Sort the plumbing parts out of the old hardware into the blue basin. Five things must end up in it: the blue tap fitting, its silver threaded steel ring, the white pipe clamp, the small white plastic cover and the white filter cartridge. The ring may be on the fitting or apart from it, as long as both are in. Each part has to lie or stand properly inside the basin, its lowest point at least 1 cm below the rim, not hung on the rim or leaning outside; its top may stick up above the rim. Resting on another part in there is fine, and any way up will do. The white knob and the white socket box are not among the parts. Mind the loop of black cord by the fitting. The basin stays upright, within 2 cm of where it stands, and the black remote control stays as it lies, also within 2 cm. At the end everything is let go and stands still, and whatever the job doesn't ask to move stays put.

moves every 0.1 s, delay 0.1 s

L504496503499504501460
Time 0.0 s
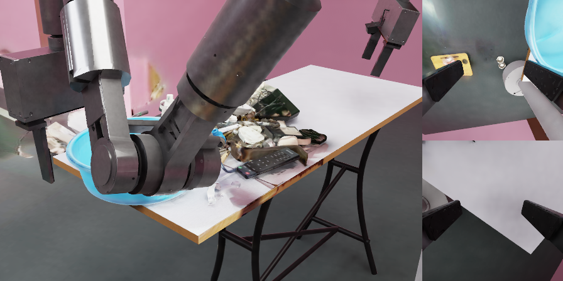C524 R604581561477595519505481598094e664568550 L449582412502600498566500575094e476559374

R500502498 L509493504498507502460
R500502498 L514489508497510503460
R500501498 L517486511496513503467
L519485512496515504482e492488510
L519485512496515504494e491486508
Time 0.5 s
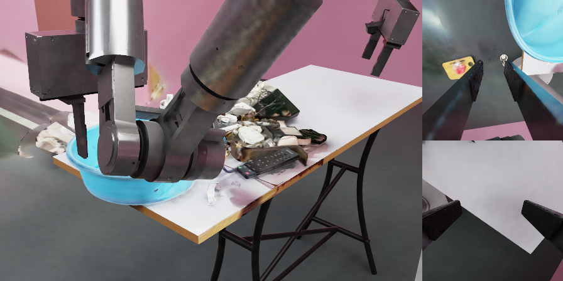C524 R604581561477595519505481598094e664568550 L456576418496600493578507562030e477557379

L516485510496514504500
L516486510497513503500
L509493505498507501500
Le494496497
L499500498e493497494
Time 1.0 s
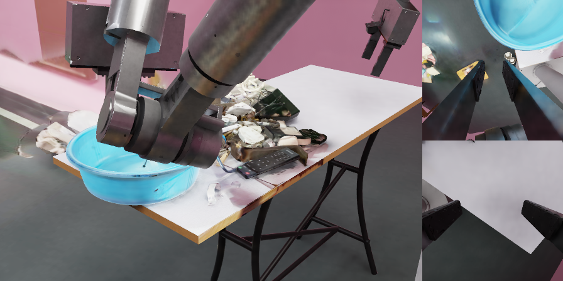C524 R604581561477595519505481598094e664568550 L464570423489599490589514544026e475552385

L499500498
L499501498
L499501498
hold
L502503501500501501500e502503500
L509511506499506502500e509509503
L519522513498512503500e519516506
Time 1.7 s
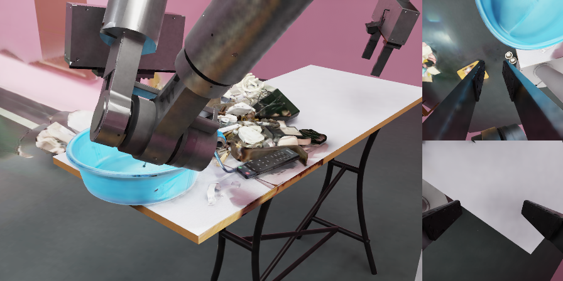C524 R604581561477595519505481598094e664568550 L464571423488599489589516542026e475552384

L529529520498517504500e527522508
L537532524498521505500e535525510
L545532527499523506500e541527510
L549528528501524506500e544526509
L552523528502525505500e546524508
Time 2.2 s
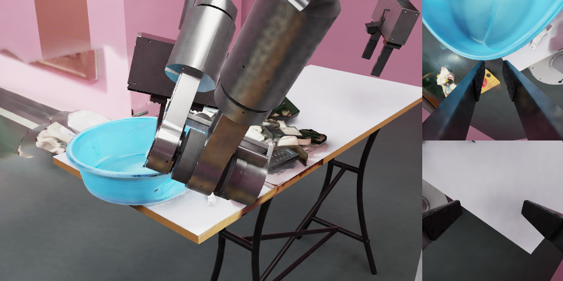C524 R604581561477595519505481598094e664568550 L482586435475597494596526506026e491564389

L551516526503522505500e543520507
L546510522503519504500e538516505
L536506516503515503500e530511503
L522503510502508502500e518507501
L509501504e507502501
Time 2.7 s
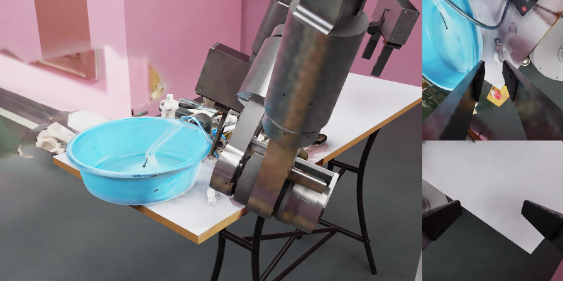C524 R604581561477595519505481598094e664568550 L505592447468594509591534474026e510573392

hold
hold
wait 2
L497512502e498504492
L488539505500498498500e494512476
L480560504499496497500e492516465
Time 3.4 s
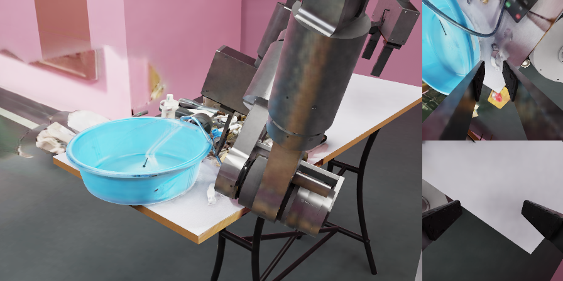C524 R604581561477595519505481598094e664568550 L505596449468594511590534473026e511574390

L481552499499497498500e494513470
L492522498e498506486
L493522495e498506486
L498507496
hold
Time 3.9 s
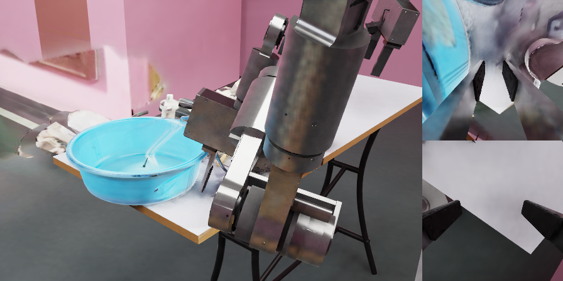C524 R604581561477595519505481598094e664568550 L499612449470595508592531476026e509579380

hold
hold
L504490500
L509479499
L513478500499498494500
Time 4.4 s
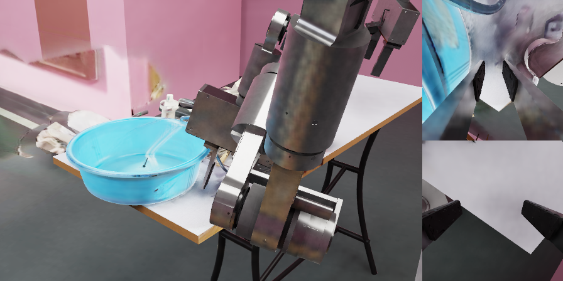C524 R604581561477595519505481598094e664568550 L500609449470595508592531476026e511578382

L516480501497496488500e519493523
L517483503497495486500e518492524
L519486503497494485500
L518488503497495486500
L517489504498496487500
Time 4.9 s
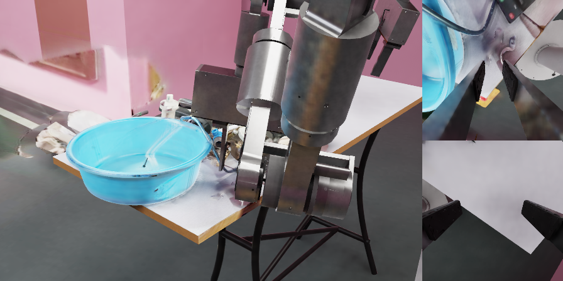C524 R604581561477595519505481598094e664568550 L509600449491600502598509483026e517574393

L509494502499498492500e492494506
L502498501e487497499
hold
hold
hold
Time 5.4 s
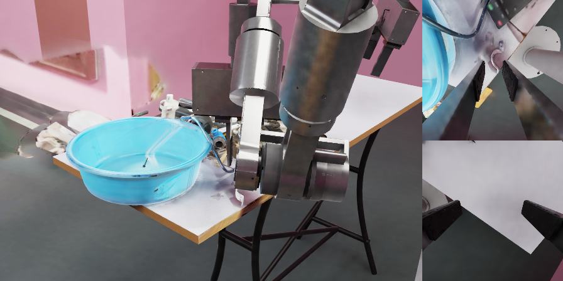C524 R604581561477595519505481598094e664568550 L512598450501600500599499486026e517572395

hold
hold
L500515500500497500500e501507491
L499544498500493501500e504518474
L499549495500494501500e505520470
L500526495e503510484
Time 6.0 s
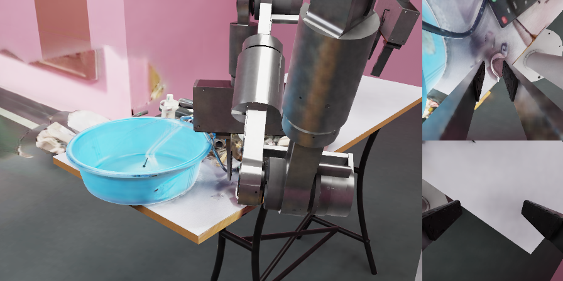C524 R604581561477595519505481598094e664568550 L512609450500600500600500491026e517575391

L500505499
hold
hold
hold
hold
L500500500500500500474
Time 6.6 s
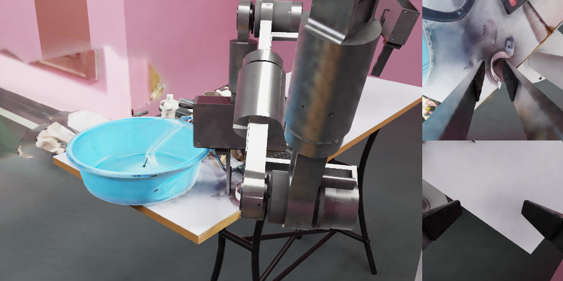C524 R604581561477595519505481598094e664568550 L512613449500600500600500492026e518578387

L500500499500500500474
L500500500500500500493
L500501500500500500494
L500500499500500500494
L500500500500500500494
L500489500
L500478500
L499465501
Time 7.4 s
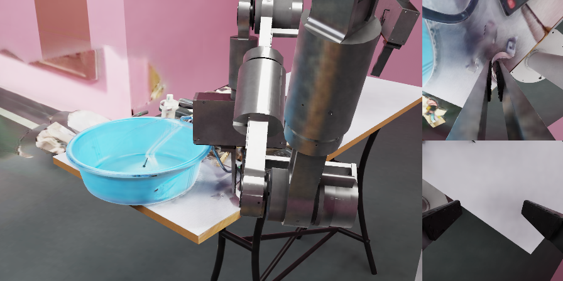C524 R604581561477595519505481598094e664568550 L512610449500600500600500492006e517576389

L499455501e480479522
L489455502500499500494e469475521
L477458503
L469465504500498500495
L462470505501497500495
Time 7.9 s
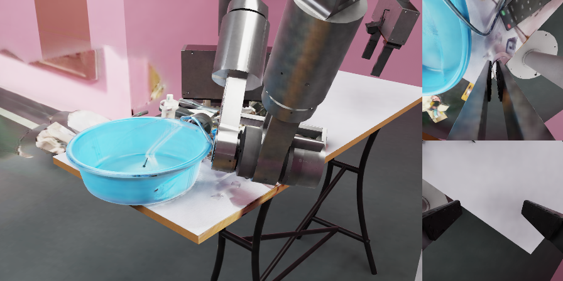C524 R604581561477595519505481598094e664568550 L507590449500600499600500494006e509567399

L463473505501497500495e457472502
L465475505e453470498
L478486502
L494496501
hold
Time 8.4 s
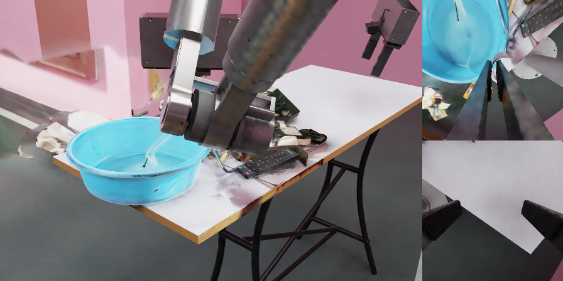C524 R604581561477595519505481598094e664568550 L490577452500600501600500498006e492555401

hold
L496504502499499500495e498500499
L486515507e492500494
L472528513500499499495e485500487
L457540514e479499481
L447546510500498499495e477498479
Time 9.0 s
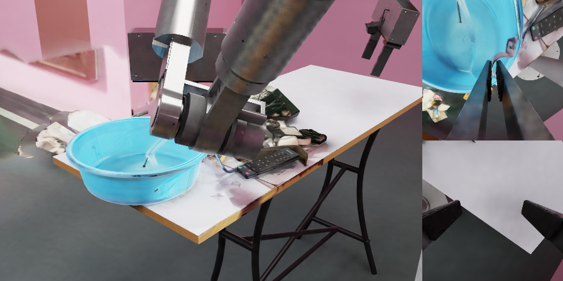C524 R604581561477595519505481598094e664568550 L483586456502600500600498498006e488555397

L439549504e476496478
L440545498500498501495e479496480
L449536494500497502495e484497484
L467522494e490498489
L487508497e496499495
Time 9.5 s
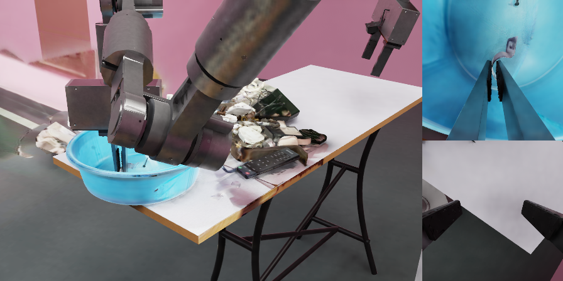C524 R604581561477595519505481598094e664568550 L455608456501600500600499501006e478553387

L497501499
hold
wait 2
L500504500500500501495
L500508500
L500508499
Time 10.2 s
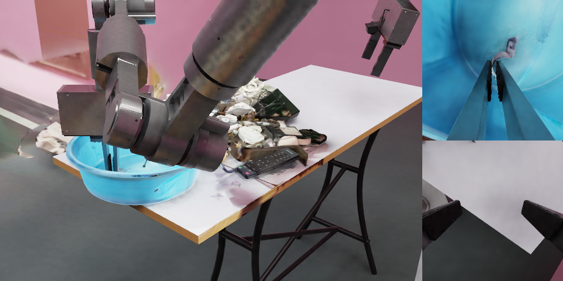C524 R604581561477595519505481598094e664568550 L452610456500600500600500502006e477553386

L500506499
L500503500500501501521
L500501500500501501521
L501487501500500500509
L502474502
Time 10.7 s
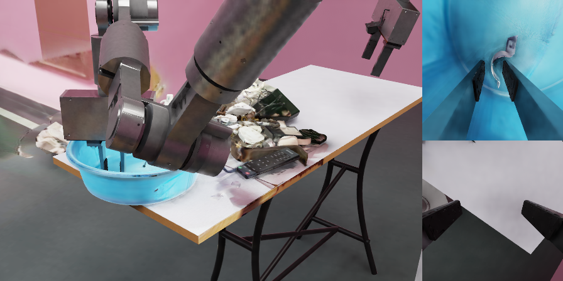C524 R604581561477595519505481598094e664568550 L453612456499600500600501501026e478554387

L512465511501500500520
L522462519502500500520
L528465525502501500505
L531470528502501500500
L533471529503501500500
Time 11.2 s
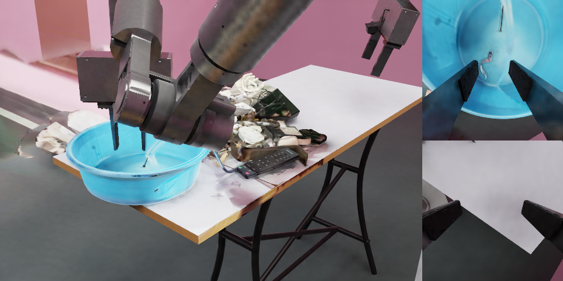C524 R604581561477595519505481598094e664568550 L462594464499600502600501501046e480548395

L533471529503501500500
L533471529
L533470529502501500500
L534469530504501500500e506477521
L534470530503501500500e503473520
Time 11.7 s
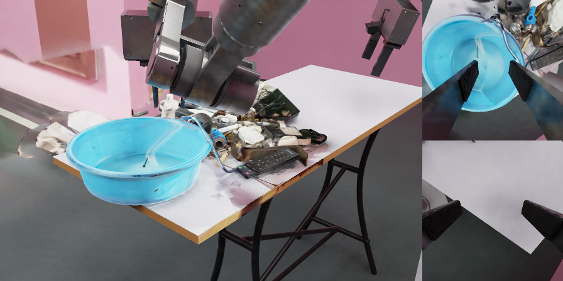C524 R604581561477595519505481598094e664568550 L480578480499600507600501499046e488540410

L530472527502501500500
L529473526502501500500
L516485514
L504496503e495494500
L500500499e492497497
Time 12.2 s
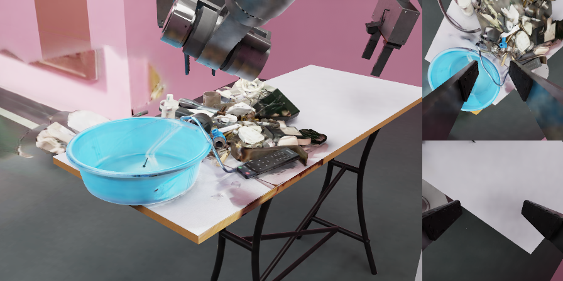C524 R604581561477595519505481598094e664568550 L493567491500599511600501498046e492529419

L500500500
hold
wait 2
L503509505e501502500
L512531515500501499500e504506500
L520556521499503499500e508510501
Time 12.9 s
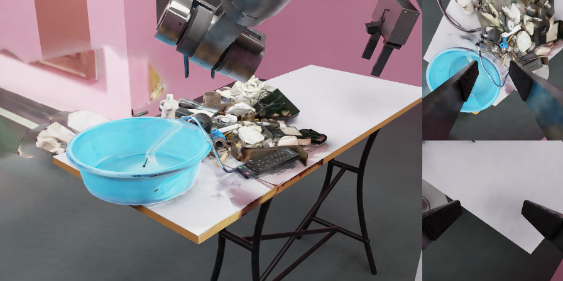C524 R604581561477595519505481598094e664568550 L494570493500599511600501498046e491529418

L523569521499503500500e511512501
L520564517499503500500e511511502
L512543510e508507502
L505518503e503503500
L501504499
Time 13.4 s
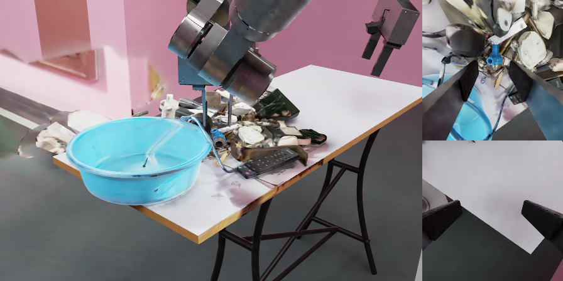C524 R604581561477595519505481598094e664568550 L503599501501600508600500494046e495534419

hold
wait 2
L501512502e501502500
L502535505500502500500e504506500
L501538504e505507499
L501519502e503504500
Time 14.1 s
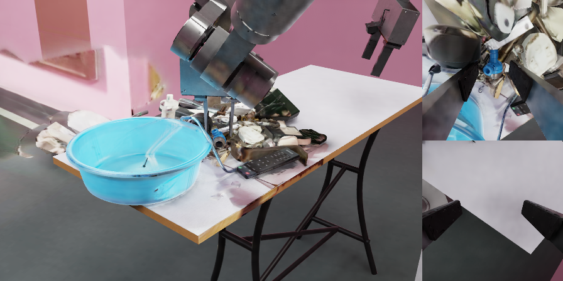C524 R604581561477595519505481598094e664568550 L503607503501600509600500492046e496535419

L501504501
hold
hold
hold
L500500500500501500460
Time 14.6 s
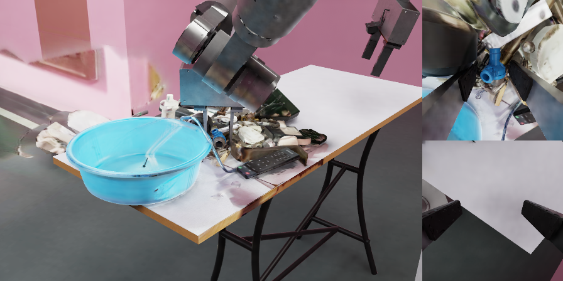C524 R604581561477595519505481598094e664568550 L503611503501600509600500492046e497536419

L500500499500501500460
L500500500500500500468
L500500500500500500468
L500500500500500500468
L499486499
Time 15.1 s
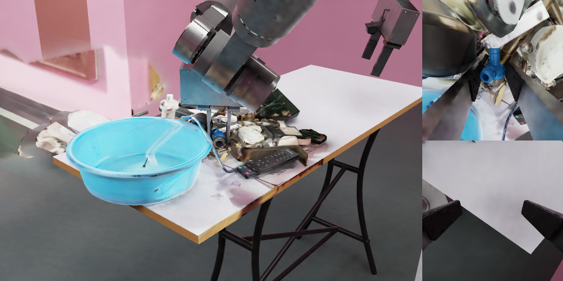C524 R604581561477595519505481598094e664568550 L503610503501600509600500491032e496536419

L499471499
L488460492500497500490
L480454485500494500490
L473455481500492500490e480494490
L468458478500491500490e478494487
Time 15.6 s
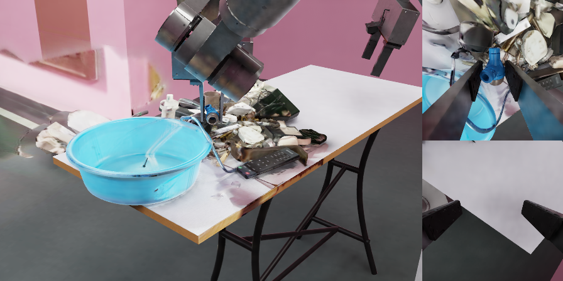C524 R604581561477595519505481598094e664568550 L498592498501600508600500497032e490531417

L466460476500490501490
L467460476500490501490
L469463478500491500490
L471465479500492500490
L484480488500496500490
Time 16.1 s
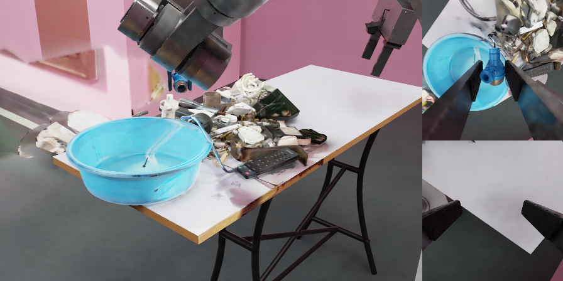C524 R604581561477595519505481598094e664568550 L481571486499600508599500515032e479526411

L496496497
hold
hold
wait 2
L491525497501496499490e498515490
L472581487501488499490e496547468
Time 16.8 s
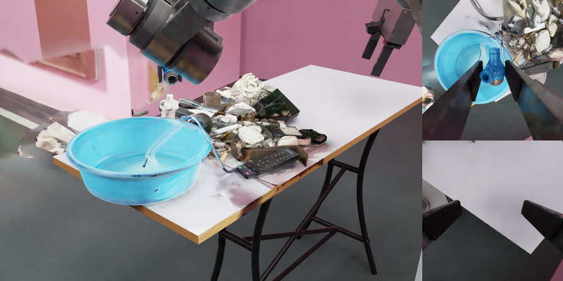C524 R604581561477595519505481598094e664568550 L478569484499600509598500518032e476527408

L460622469499484500490e498567450
L469604465498487500490e501555455
L488547481499494500490e501524479
L499508497
hold
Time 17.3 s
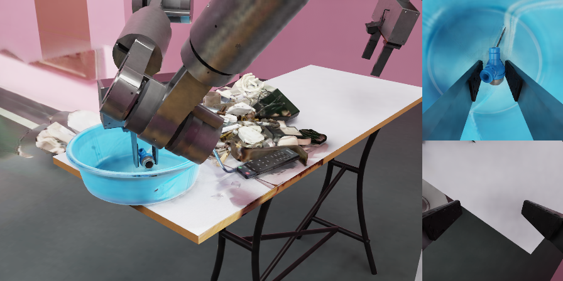C524 R604581561477595519505481598094e664568550 L465609473498600508593499536032e476547392

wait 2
L500503499
L500508499500501500490
L499508500
L500506500
L500503500500500500514
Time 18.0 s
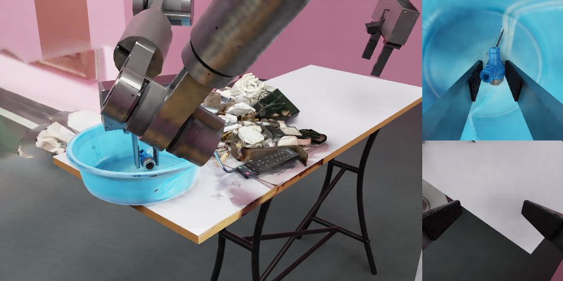C524 R604581561477595519505481598094e664568550 L466611474498600509594499535032e476548392

L500501500500500500513
L500487499500500501508
L500474499
L500461499500500500516
L501451498500500500517
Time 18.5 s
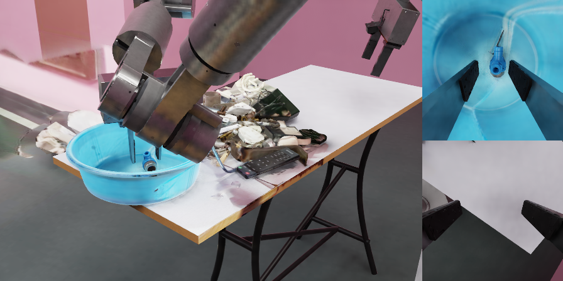C524 R604581561477595519505481598094e664568550 L465605473497600508594500535051e475546393

L509450503501498500505
L516453509501495499500
L526461516503492499500
L534466520504489500500
L536472520504490499500
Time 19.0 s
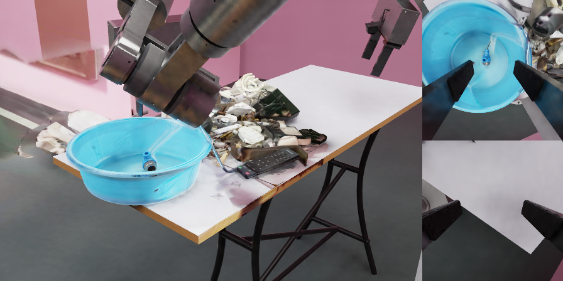C524 R604581561477595519505481598094e664568550 L474581477497599511589498545061e476537401

L534474520504491499500
L519485511502495500500
L505497503e499496502
Le495497498
hold
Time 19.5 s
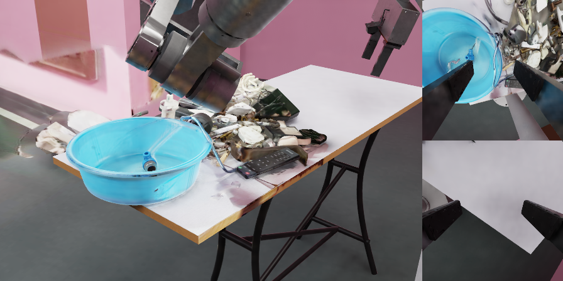C524 R604581561477595519505481598094e664568550 L485572484496599515584495554061e482536408

hold
hold
L509509507500499500500e505502503
L534529524501495499500e520509512
L562549539502492499500e538516520
L576557543502492499500e547517523
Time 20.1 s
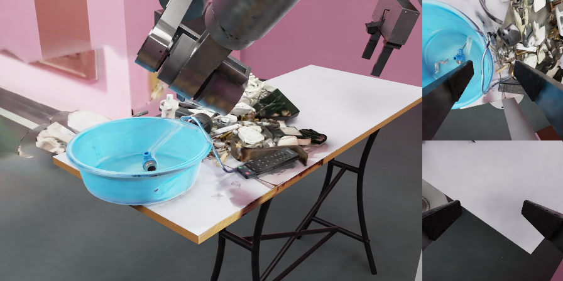C524 R604581561477595519505481598094e664568550 L494581491495599516581494559061e486537411

L574549538503493499500e546513520
L551530524503496500500e531508513
L522511509e512503504
L504502502
hold
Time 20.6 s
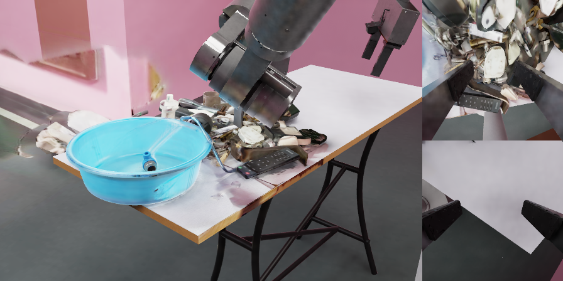C524 R604581561477595519505481598094e664568550 L520598504495598519576491565061e503542418

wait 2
L500511503e502503499
L501530508500503500500e507508498
L502533508500504500500e508509498
L502518503e504505498
L501504501
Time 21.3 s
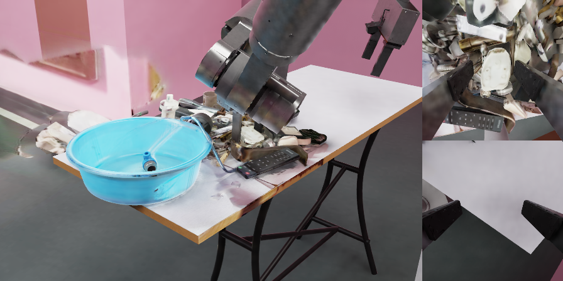C524 R604581561477595519505481598094e664568550 L520608506495598519577492563061e505545418

hold
hold
hold
L501500500500500500460
L501500500500500500460
L500500500500500500460
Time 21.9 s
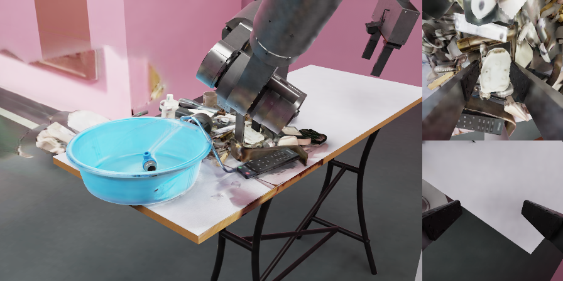C524 R604581561477595519505481598094e664568550 L520608507495598519577492563035e505545418

L500500500500500500472
L500500500500500500473
L500500500500500500473
L500500500500500500473
L499486499
L498472498
L489463489499502499490
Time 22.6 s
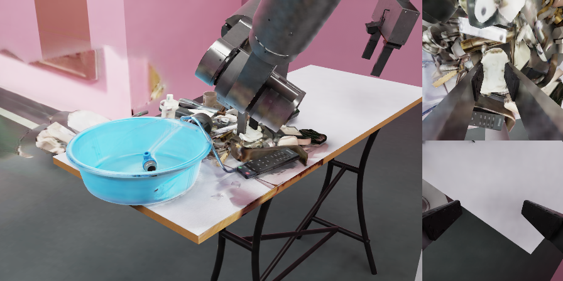C524 R604581561477595519505481598094e664568550 L519606506495598519577492563028e505544418

L480459480498504498490e482493495
L473463473498504499490e477496490
L469468468497505499490
L468469467497506498490
L468469467497505498490
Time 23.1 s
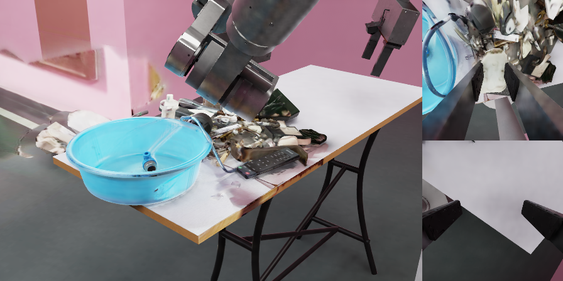C524 R604581561477595519505481598094e664568550 L508585493499599515582492557027e493539414

L468470467497505498490
L468470467497506498490
L469472468497505499490
L472473471497504499490
L484485485e483488491
